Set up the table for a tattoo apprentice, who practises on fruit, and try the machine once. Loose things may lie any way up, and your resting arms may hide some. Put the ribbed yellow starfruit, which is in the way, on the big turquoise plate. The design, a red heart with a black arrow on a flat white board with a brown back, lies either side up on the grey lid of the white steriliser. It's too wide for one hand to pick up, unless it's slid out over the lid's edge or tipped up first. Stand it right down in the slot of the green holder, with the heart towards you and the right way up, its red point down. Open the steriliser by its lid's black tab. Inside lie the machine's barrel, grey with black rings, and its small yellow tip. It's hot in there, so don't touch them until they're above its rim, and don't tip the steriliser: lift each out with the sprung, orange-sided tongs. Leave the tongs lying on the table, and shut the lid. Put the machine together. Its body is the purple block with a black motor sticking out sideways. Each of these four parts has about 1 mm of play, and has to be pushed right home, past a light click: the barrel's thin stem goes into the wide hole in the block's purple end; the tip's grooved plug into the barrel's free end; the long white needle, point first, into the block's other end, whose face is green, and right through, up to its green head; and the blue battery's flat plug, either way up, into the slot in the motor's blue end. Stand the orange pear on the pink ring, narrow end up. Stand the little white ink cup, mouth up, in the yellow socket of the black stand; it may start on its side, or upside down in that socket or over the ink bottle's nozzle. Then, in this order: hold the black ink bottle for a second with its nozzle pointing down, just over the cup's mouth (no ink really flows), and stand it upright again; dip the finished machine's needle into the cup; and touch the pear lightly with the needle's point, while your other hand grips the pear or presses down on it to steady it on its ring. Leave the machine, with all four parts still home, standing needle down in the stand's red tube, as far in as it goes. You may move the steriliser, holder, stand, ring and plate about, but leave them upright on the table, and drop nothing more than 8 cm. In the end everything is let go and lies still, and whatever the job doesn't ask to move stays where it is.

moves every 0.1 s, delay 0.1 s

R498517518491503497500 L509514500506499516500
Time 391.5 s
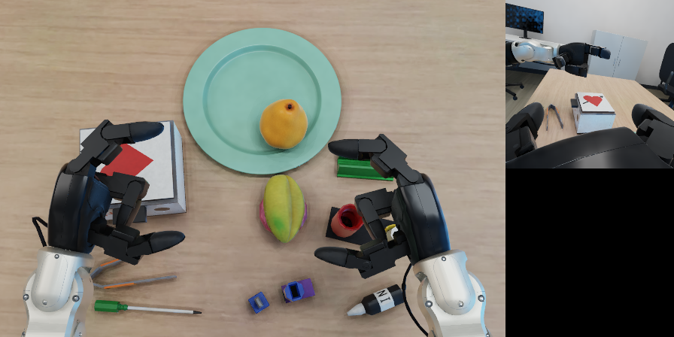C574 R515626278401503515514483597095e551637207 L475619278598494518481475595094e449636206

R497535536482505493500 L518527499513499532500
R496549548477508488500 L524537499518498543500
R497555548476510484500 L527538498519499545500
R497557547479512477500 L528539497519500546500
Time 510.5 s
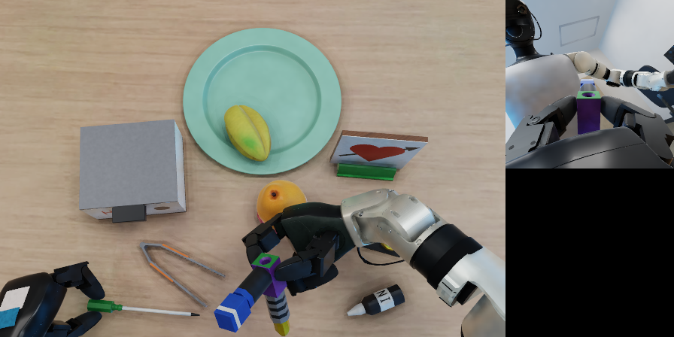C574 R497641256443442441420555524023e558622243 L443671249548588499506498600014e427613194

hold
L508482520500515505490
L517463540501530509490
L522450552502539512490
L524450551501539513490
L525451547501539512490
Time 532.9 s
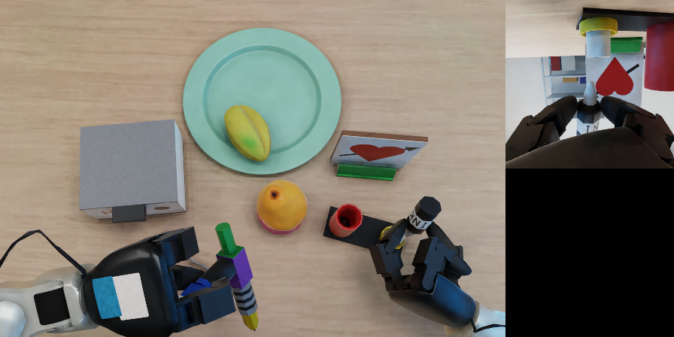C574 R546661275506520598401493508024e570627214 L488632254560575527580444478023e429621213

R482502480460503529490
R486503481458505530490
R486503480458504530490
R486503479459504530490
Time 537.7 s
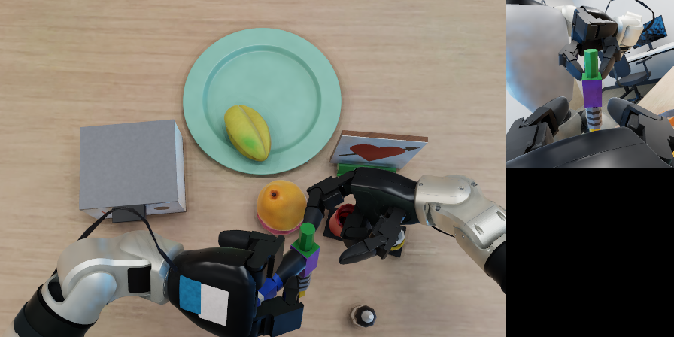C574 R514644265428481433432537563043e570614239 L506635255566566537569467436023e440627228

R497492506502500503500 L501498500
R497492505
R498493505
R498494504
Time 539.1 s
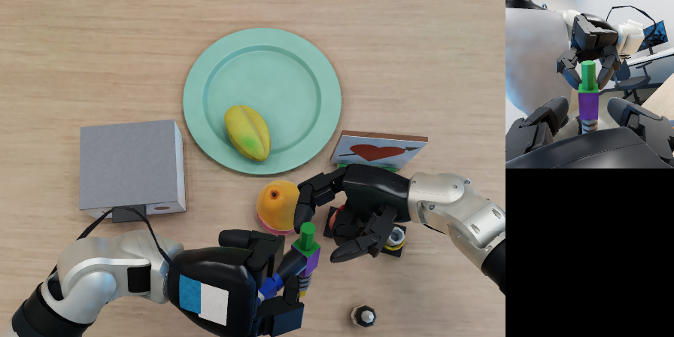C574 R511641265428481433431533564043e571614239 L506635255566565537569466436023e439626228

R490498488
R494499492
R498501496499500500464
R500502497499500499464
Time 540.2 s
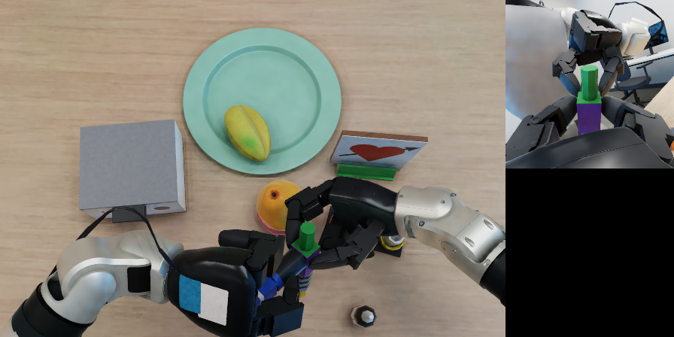C574 R507640261429480433431533564023e572614238 L506635255566566537569466436023e439626228

R501502499
hold
L500500500500500500524
L500500500500500500524
L500499500500500500518
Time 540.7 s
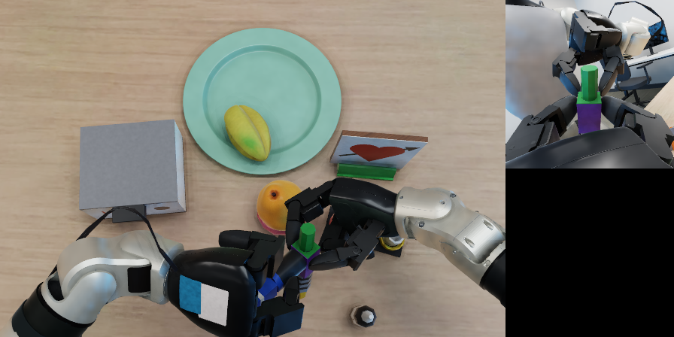C574 R507640261429480433431534564023e572614238 L506635255566566536569466436023e439626228

R499498501 L499500500500500500513
R499498501 L499501500500500500509
R499498501 L499501499499500500507
R499498501 L499502500499500501507
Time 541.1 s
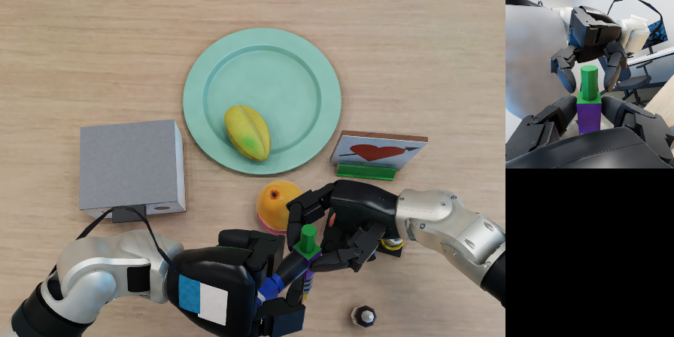C574 R508641260428480433431535564023e572614238 L506634255567565537568466436036e439626228

R499498501 L499502500499500501506
L500502500500500500506
L500501500500500500505
L500500500500500500505
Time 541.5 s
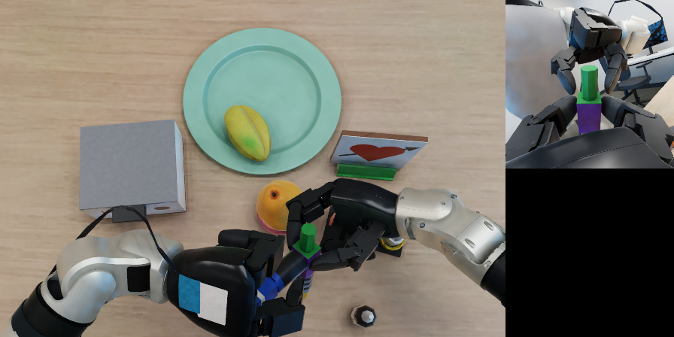C574 R507641261428480433431534564023e572614238 L506634255567565536569466436037e439626228

L490489493500500500505
L479478487499499500505
R523502507509515497490 L482466496491489493506
R546505514518529494490 L491460509483479485506
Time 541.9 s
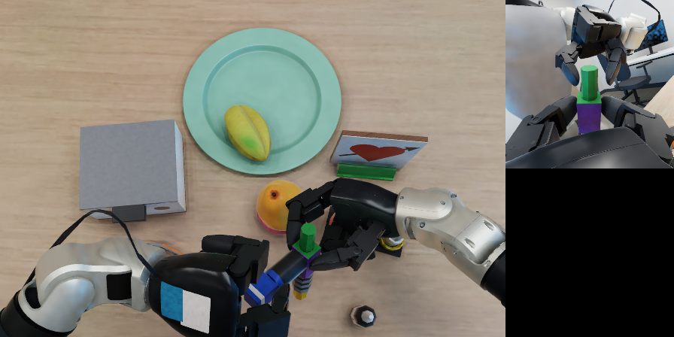C574 R507640261428480433431534564023e572614238 L502632254565567537570467437037e436624227

R560505519524537492490 L498467520474471482512
R558502522527538493490 L501477526469468483511
R558502523528538493490 L503496528463470487519
R561504523528539492490 L503512527459472491517
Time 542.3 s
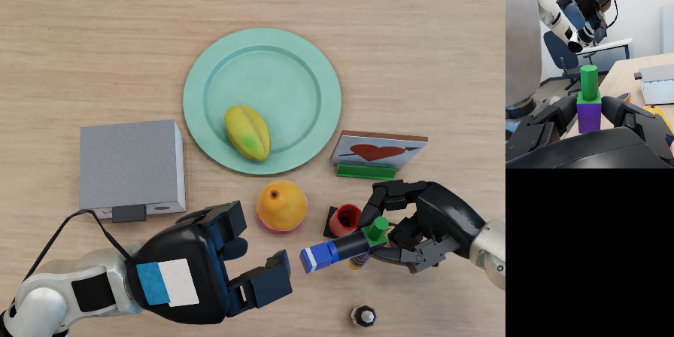C574 R527644267406502466467523591023e581607224 L500622259564567539577443472041e435626222

R542508517519526494490 L503524526456475494526
R523512510510513496490 L503528526456475494522
R508510504504504498490 L503532526455476495524
R505507500 L503534525455478496519
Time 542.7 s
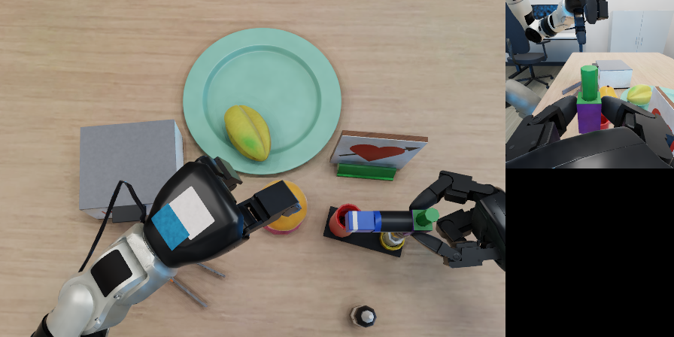C574 R543647274401512501501501600023e582608218 L502628271559578519570438537060e443632221

R504503499 L503547524454482498520
R503503498 L504558523453485499515
R503503498 L503569522452489500512
R502503498 L503572521453491500508
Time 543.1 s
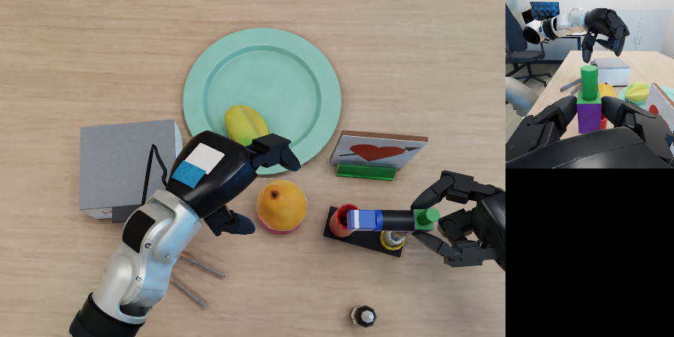C574 R543648274401513502502500600023e582609218 L503642280559580492557465575074e451635225

R502503498 L501550512469495500507
R501502498 L500525502485498500506
R501502499 L501505498497501500505
L504498500501502500505
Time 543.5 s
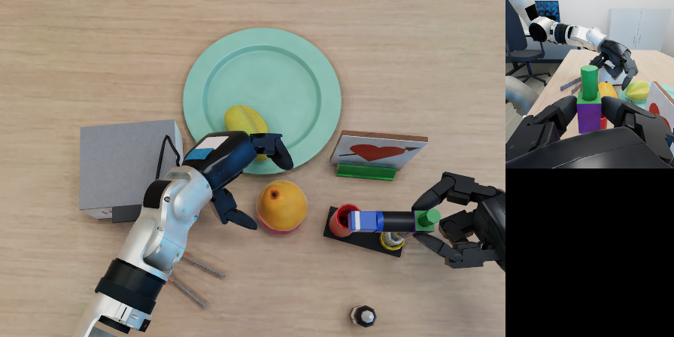C574 R544648274401514502502500600023e582609218 L503662285560571465550501587078e457633233

L504497500
L504497500
L503497501
L502498501
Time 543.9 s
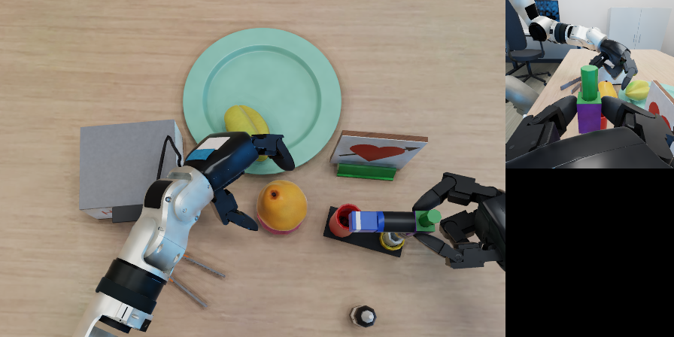C574 R544648274401514502502501600023e582609218 L503662285560571464550501587079e458633233

hold
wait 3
R499501500
R499503499
R499505499
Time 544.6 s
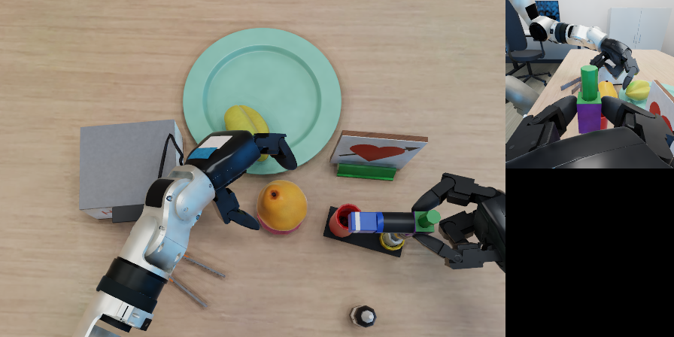C574 R544649274401514502502501600023e582610218 L504661285560571464551500586079e458633234

R500505500
R500506500
R500505500
R500505501
